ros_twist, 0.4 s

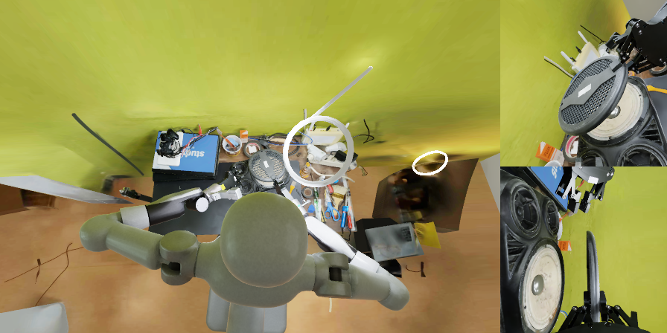R 372 -57 212, 78 60 -15, 15 6 99, 11. L 386 98 185, 70 -60 -40, -69 -42 -58, 19. Camera -5 25 1317, 36 2 -93, 10 -99 1

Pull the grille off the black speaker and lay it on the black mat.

right_twist: {linear: {x: 0.004, y: 0.014, z: 0.006}, angular: {x: -0.01, y: 0.02, z: 0.03}}
right_gripper: {position: 0.000}
left_twist: {linear: {x: -0.008, y: 0.033, z: 0.046}, angular: {x: 0.09, y: -0.58, z: -0.39}}
left_gripper: {position: 0.037}
